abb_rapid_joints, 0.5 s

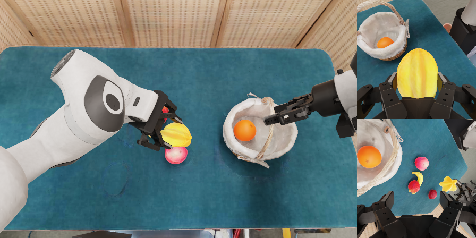R joints 1 -8 -15 -133 37 105 63, 440 -214 300, -8 66 -75, -65 54 54, 76. L joints -22 -14 9 -150 -51 128 84, 380 36 237, -9 -64 -77, -96 26 -10, 62. Camera 175 11 884, 36 2 -93, 12 -99 2
T_ROB_R: MoveAbsJ [1.5,-8.5,-14.9,-133.0,37.4,104.6,63.1], vmax, fine, tool0;
T_ROB_R: g_MoveTo 76.3;
T_ROB_L: MoveAbsJ [-22.1,-13.8,8.6,-149.9,-50.7,128.0,83.6], vmax, fine, tool0;
T_ROB_L: g_MoveTo 61.9;

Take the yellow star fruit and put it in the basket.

T_ROB_R: MoveAbsJ [3.7,-14.3,-9.8,-135.4,46.9,101.6,96.8], vmax, fine, tool0;
T_ROB_R: g_MoveTo 76.0;
T_ROB_L: MoveAbsJ [-24.9,-16.3,5.3,-149.0,-66.2,134.9,68.4], vmax, fine, tool0;
T_ROB_L: g_MoveTo 22.2;
